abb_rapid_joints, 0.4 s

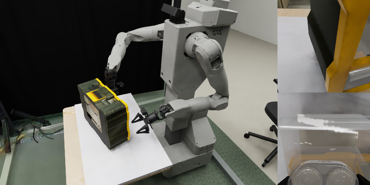R joints -70 -44 92 103 34 43 71, 529 -108 150, 5 1 -100, -28 96 0, 62. L joints -30 3 2 -125 5 26 0, 455 237 136, 94 -2 -35, -1 -100 3, 89. Camera 722 1029 969, -28 -78 -56, -94 34 0
T_ROB_R: MoveAbsJ [-70.4,-44.4,92.0,103.3,33.7,42.9,70.5], vmax, fine, tool0;
T_ROB_R: g_MoveTo 61.7;
T_ROB_L: MoveAbsJ [-29.8,3.1,2.2,-124.7,5.2,25.6,0.3], vmax, fine, tool0;
T_ROB_L: g_MoveTo 89.0;

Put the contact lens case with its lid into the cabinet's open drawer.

T_ROB_R: MoveAbsJ [-70.0,-43.9,92.1,102.7,34.1,43.0,70.1], vmax, fine, tool0;
T_ROB_R: g_MoveTo 57.2;
T_ROB_L: MoveAbsJ [-29.9,3.0,1.9,-124.7,5.0,25.5,0.1], vmax, fine, tool0;
T_ROB_L: g_MoveTo 88.9;
